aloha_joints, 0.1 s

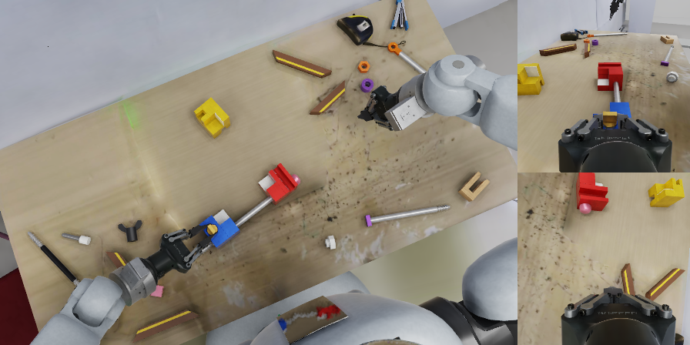R joints -43 13 -22 109 -6 -10 -47, 391 -318 139, 28 27 -92, 93 16 33, 0. L joints 50 -26 42 -96 -33 -14 22, 307 85 72, 21 -84 -50, -97 -24 0, 22. Camera 145 41 1239, 20 -9 -98, -42 -91 0
[0.871, -0.460, 0.738, -1.672, -0.578, -0.239, 0.392, 0.22, -0.753, 0.228, -0.376, 1.898, -0.102, -0.176, -0.815, 0.00]

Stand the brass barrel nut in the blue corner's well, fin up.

[0.871, -0.460, 0.738, -1.672, -0.578, -0.239, 0.392, 0.17, -0.753, 0.228, -0.376, 1.898, -0.102, -0.176, -0.815, 0.00]
